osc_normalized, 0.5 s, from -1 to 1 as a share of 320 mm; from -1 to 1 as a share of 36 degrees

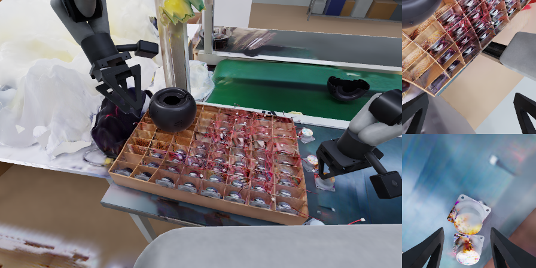R 326 -255 46, 1 -1 -100, -23 97 -1, 49. L 396 209 204, -41 -37 -83, -62 -55 55, 89. Base. Camera 62 60 459, 70 0 -72, -1 -100 -1

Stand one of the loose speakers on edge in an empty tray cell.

[-0.003, 0.010, -0.045, 0.012, 0.006, 0.008, -0.11, 0.000, 0.000, 0.000, 0.000, 0.000, 0.000, -0.98, 0.000, 0.000, 0.000]
